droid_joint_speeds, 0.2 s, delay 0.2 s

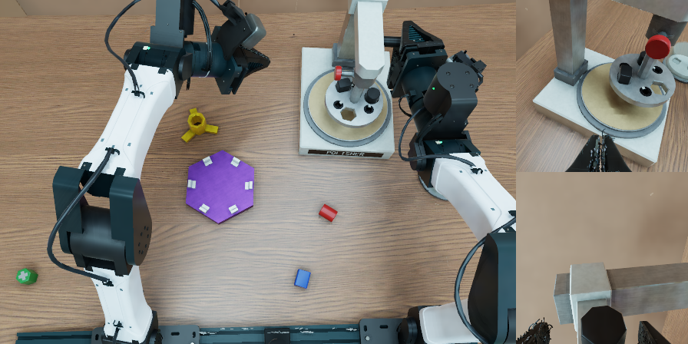R joints 2 93 53 32 -5 91, 497 -228 249, 99 10 -14, -14 1 -99, 49. L joints -11 118 102 -33 53 35, 475 20 222, 24 -86 -45, -94 -32 12, 0. Camera 26 45 903, 33 -1 -94, -3 -100 1

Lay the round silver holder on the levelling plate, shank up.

[-0.02, -0.39, -0.35, -0.07, -0.01, -0.09, 0.43, -0.19, 0.22, -0.02, 0.73, 0.22, -0.25, 1.00]
